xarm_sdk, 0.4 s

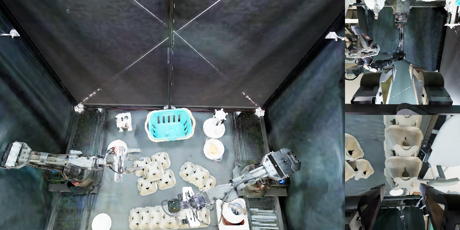R -187 -54 230, -20 45 -87, -98 -18 13, 61. L 2 120 299, 1 -100 1, 100 1 -1, 22. Camera -223 -3 1254, 44 -1 -90, 2 -100 2
right.set_servo_cartesian([-186.6, -54.4, 230.2, 171.5, 28.2, -83.7])
right.set_gripper_position(850)
left.set_servo_cartesian([2.3, 120.0, 299.0, -42.3, 89.4, -131.5])
left.set_gripper_position(311)

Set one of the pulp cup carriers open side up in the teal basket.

right.set_servo_cartesian([-204.0, -20.3, 226.9, 179.1, 2.3, -86.6])
left.set_servo_cartesian([2.3, 119.9, 299.5, -38.7, 89.4, -127.9])
